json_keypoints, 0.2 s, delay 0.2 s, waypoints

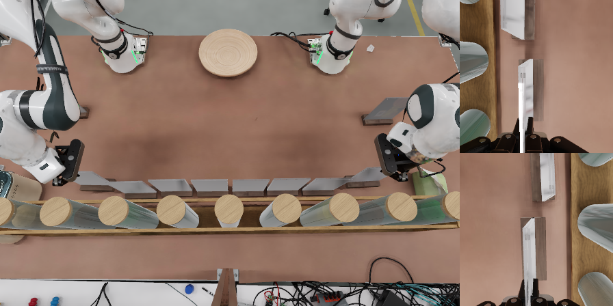R 642 -515 219, 2 -3 -100, 100 0 2, 7. L 620 550 221, 1 3 -100, -100 -4 -1, 7. Camera 874 19 1046, -35 0 -94, -1 100 0
{"right": {"points": [638.9, -511.5, 338.7, 628.2, -515.3, 218.4, 655.4, -515.4, 219.1]}, "left": {"points": [619.0, 546.0, 340.5, 606.8, 549.6, 220.4, 634.0, 550.7, 220.8]}}

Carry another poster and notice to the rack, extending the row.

{"right": {"points": [667.7, -509.7, 311.9, 657.0, -509.4, 192.0, 677.2, -509.0, 191.9]}, "left": {"points": [645.5, 537.5, 312.4, 635.6, 537.2, 192.4, 655.8, 537.9, 192.5]}}
